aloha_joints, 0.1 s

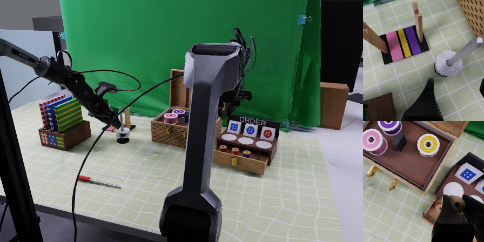R joints 1 112 -96 15 54 -31, 486 -248 154, 41 20 -89, 43 -90 -1, 21. L joints -22 105 -65 3 20 -3, 421 131 89, 53 -20 -82, -37 -93 -1, 65. Camera -370 -413 490, 87 31 -39, 34 -94 0
[-0.389, 1.829, -1.130, 0.057, 0.350, -0.047, 0.65, 0.023, 1.960, -1.671, 0.265, 0.940, -0.548, 0.22]

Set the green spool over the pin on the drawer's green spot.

[-0.389, 1.829, -1.130, 0.057, 0.350, -0.047, 0.66, -0.031, 1.887, -1.576, 0.213, 0.878, -0.435, 0.00]
